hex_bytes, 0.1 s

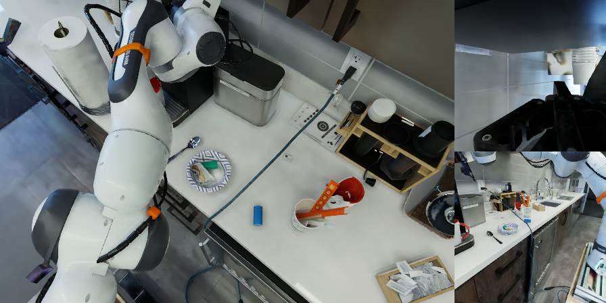R -148 557 765, -34 33 88, -93 -1 -36, 0. Camera 944, 0 89 45, 100 0 0

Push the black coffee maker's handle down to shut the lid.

800800800800800800FED
